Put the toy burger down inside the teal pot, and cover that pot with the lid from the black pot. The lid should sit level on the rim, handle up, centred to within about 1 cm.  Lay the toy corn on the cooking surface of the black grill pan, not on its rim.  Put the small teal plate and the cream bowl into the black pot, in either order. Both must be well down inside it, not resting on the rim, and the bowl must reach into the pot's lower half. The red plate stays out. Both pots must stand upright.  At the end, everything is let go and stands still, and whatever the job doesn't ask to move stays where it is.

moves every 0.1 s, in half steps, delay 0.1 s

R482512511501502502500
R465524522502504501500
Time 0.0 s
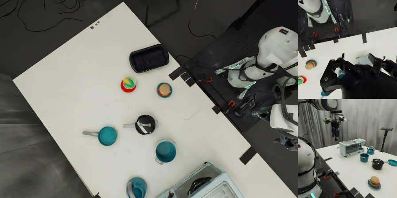C582 R611636240516598487546481413089e675561343

R427548544503508503500
R395568563505510505500
R372584578506512507500
R364592584508512506500
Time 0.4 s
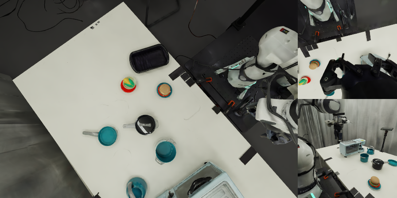C582 R600644247514598488541483411089e674560340

R362594585508512506500
R364594584510512506500
R363594582510512506500
R361594583509512504500
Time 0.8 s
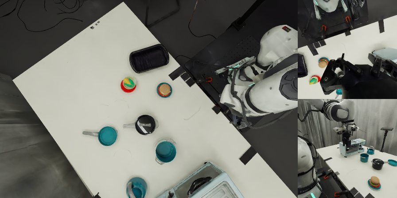C582 R580658259509599490534488407089e667555332

R361594583509512504500
R360594585509512504500
R358594584509512504500
R353592583509510504500
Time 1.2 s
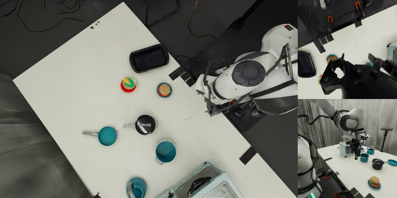C582 R561672272505600492527491404089e653551322

R351592582512510505500
R347594583512510505500
R351594582511510503500
R353594581511510503500
